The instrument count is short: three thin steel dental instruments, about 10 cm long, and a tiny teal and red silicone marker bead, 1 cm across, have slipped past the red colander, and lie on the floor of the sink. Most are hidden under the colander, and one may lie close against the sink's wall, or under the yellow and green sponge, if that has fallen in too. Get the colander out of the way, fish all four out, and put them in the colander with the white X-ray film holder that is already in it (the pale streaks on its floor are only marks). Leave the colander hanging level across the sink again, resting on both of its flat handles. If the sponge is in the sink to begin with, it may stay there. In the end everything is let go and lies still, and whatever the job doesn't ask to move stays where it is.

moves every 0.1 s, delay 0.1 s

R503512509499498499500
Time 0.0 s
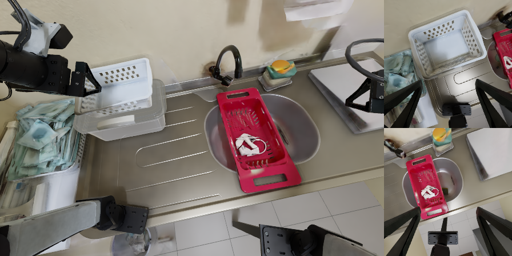C561 R589569301505589544599501486098 L429566319504588547599503486098

R506523517497496497500
R509546529493493497487
R510560538490490496487
R511571543488488496484
R511574544488487495491
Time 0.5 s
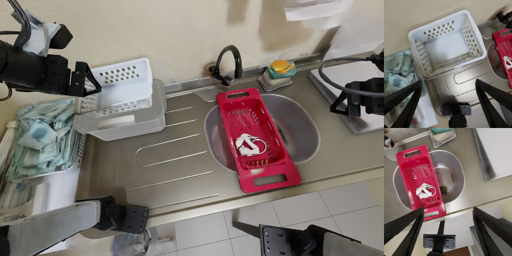C561 R591588310503595532600499493082 L429566319504588547599503486098

R512573544489487495486
R511573543489486495490
R511575541488486495486
R510577539487486496491
R509573536489488496488
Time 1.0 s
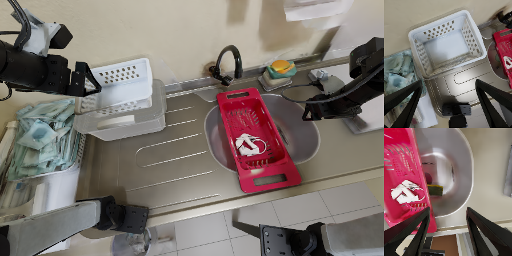C561 R595622324502599511600497509060 L429566319504588547599503486098

R509566535492489496493
R508560530496492496500
R506558527498495497500
R505559521499497498500
R505561519499498498500
